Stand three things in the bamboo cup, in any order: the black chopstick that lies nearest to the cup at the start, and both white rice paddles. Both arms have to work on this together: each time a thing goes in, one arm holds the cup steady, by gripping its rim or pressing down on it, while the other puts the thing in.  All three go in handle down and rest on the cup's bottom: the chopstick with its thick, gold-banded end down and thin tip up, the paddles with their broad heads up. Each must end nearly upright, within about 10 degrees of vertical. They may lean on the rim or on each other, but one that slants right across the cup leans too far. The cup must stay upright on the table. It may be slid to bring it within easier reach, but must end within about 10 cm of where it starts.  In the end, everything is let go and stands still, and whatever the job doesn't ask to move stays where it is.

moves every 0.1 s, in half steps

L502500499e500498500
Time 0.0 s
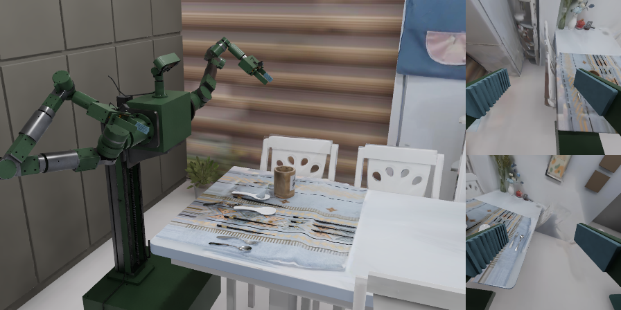C520 R424607596588535467477469408086e327625558 L542607803573563472467497406086e466589898

L508500504504500500500e500492496
L514498508509502501500e502486493
L519498510511502502500e505480490
L524498508515504505500e507472485
L529498508517506506500e509466479
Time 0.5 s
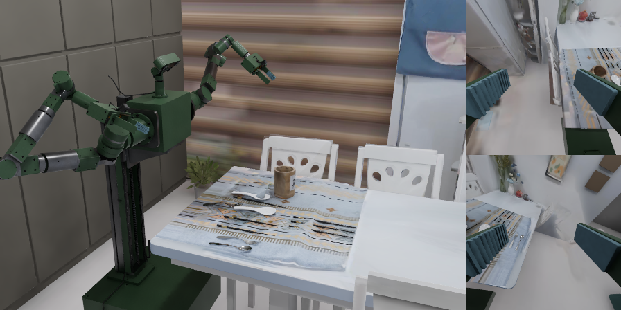C520 R424607596588535467477469408086e327625558 L546606804570567476463506407086e467584895

L533500507521506505500e512462476
L536500504524510506500e516456468
L539500502526512507500e521452464
L544500497527514509500e529450457
L545504490529518510500e538450452
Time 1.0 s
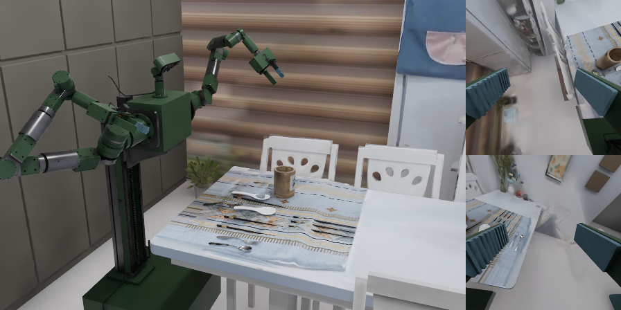C520 R424607596588535467477469408086e327625558 L556605804564576484450525417086e473573886

L547508483531522510500e544450445
L550512473532526512500e552452438
L552516463531528514500e560456433
L551524453531532514500e569462427
L549532443529536515500e573470421
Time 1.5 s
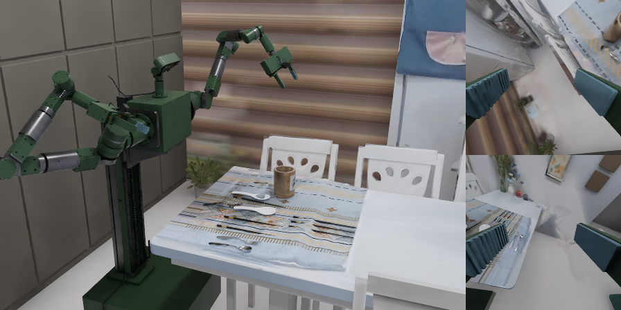C520 R424607596588535467477469408086e327625558 L568608793551585491425539446086e487562869

L548538433527538515500e578478417
L547548425525540516500e585488413
L541558416524544519500e588500410
L534568408522546519500e589510407
L528576404518548519500e587522408
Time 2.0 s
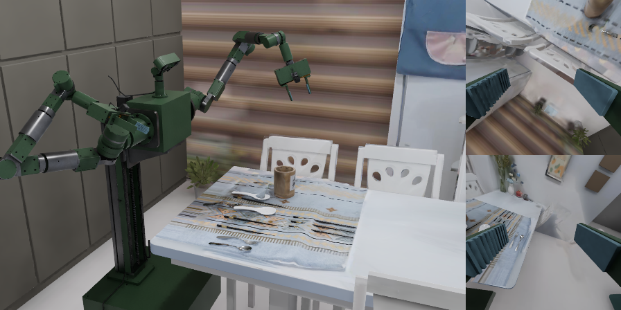C520 R424607596588535467477469408086e327625558 L578621770533594491406533492086e509561846

L521582402514548520500e585534408
L513588399510548522500e583544409
L503596399508548522500e578552411
L495598401504546522500e571560416
L488598404499544522500e564566421
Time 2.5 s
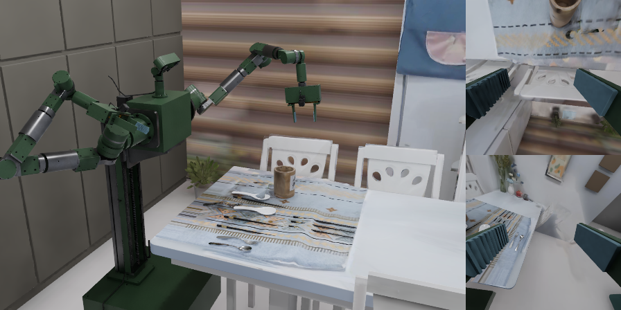C520 R424607596588535467477469408086e327625558 L579642745512599488407515535086e528571824

L482594411498542522500e557570425
L476592417497540520500e551572430
L471588423494536519500e541570438
L470580430494532517500e534568442
L471572440493528515500e529564451
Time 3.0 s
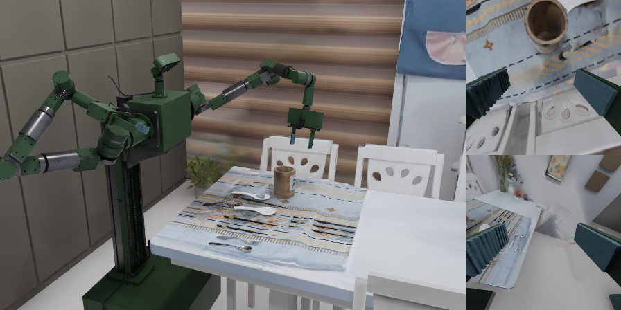C520 R424607596588535467477469408086e327625558 L571665721486597481427503568086e541590806

L470564449493524515500e523558457
L474554459494520513500e517550466
L478544470495514508500e512540474
L486532480496510506500e507528485
L494520489499506503500e504518488
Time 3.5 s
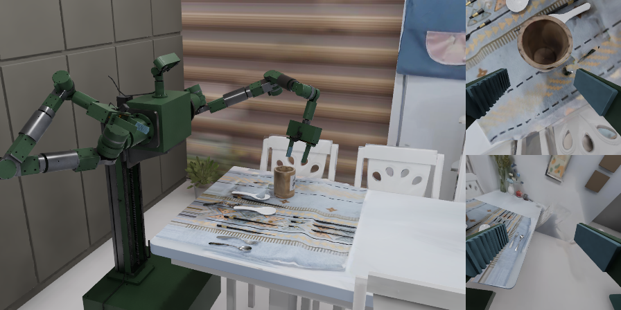C520 R424607596588535467477469408086e327625558 L565675711474594478439501579086e544601799

L499510498e502508495
L503506503
L504506505
L503504503
L503504503
L503504503
L503504503
L503506503
L504506505
L503504503
L503504503
L503504503
L503504503
L504504505
L504504505
L503506503
L503506503
L503504503
L503504503
L503504503
L503502503
L503502501
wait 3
L499508503501500502460
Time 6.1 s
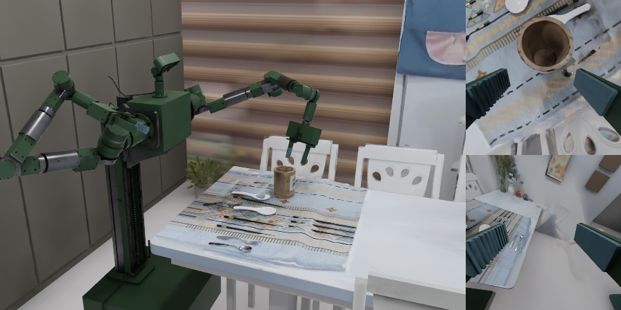C520 R424607596588535467477469408086e327625558 L565676711473594479439501579078e545602798

L496512501500500500460
L496512501500500500460
L496510501500500500460
L496510501500500500466
L498508501500500500485
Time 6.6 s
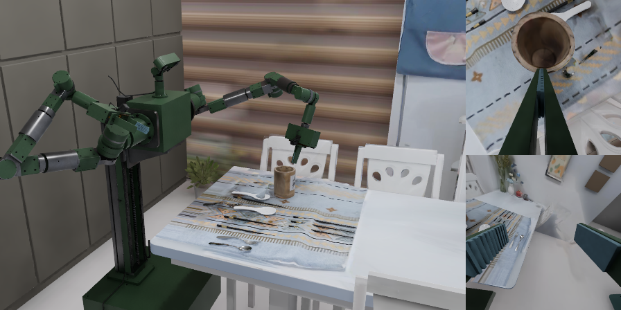C520 R424607596588535467477469408086e327625558 L564679711473594479439501579000e545603798

L501508502
L501508502
L498508501
L498506501
L500504500
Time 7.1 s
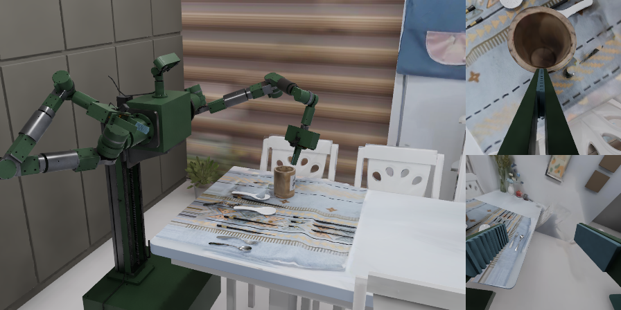C520 R424607596588535467477469408086e327625558 L563681711473594479439501579000e545604799

L500506500
L500506500
L500506500
L500506500
L501506502
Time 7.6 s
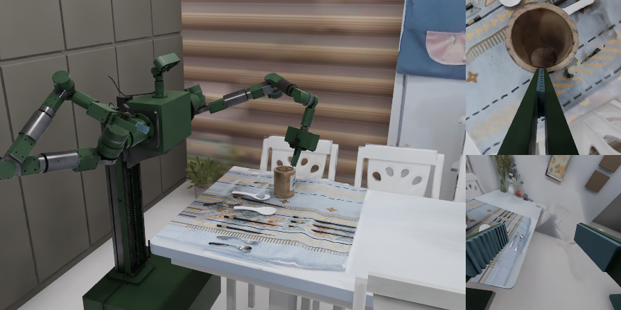C520 R424607596588535467477469408086e327625558 L563683711473594479439501579000e545605799

L501506502
L500506500
L500506500
L500504500
hold
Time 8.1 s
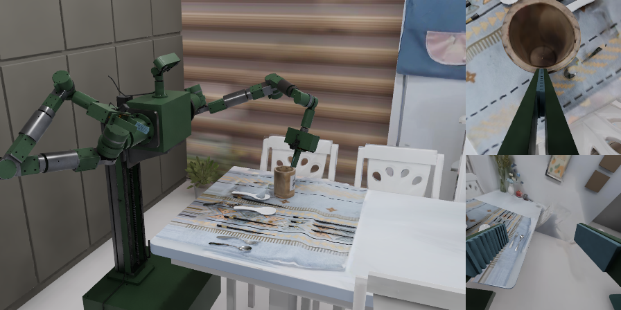C520 R424607596588535467477469408086e326625559 L563684711473594479439501579000e546605799

hold
hold
hold
L502504499
L500506500
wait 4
L500502500
L500504500
L500504500
hold
hold
hold
Re498498501
R500498500503502503500e493490505
R500494500507502506500e489478511
R499492498508502510500e485470516
R501490497511504513500e482456522
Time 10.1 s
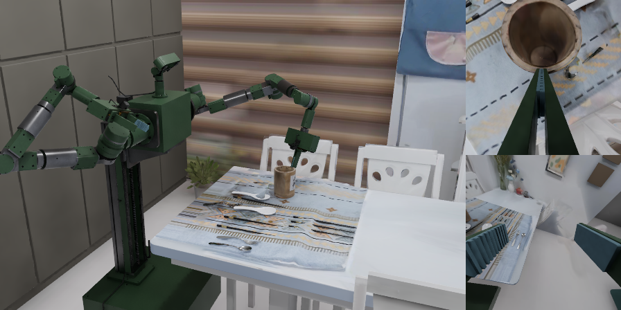C520 R424606596586539467477472407086e325621560 L564684711473594478439501579000e546605799

R506486498514506514500e484442525
R512482498514508516500e485430529
R516478498515508518500e491418533
R525478497516510520500e501408536
R535476496517510522500e512394538
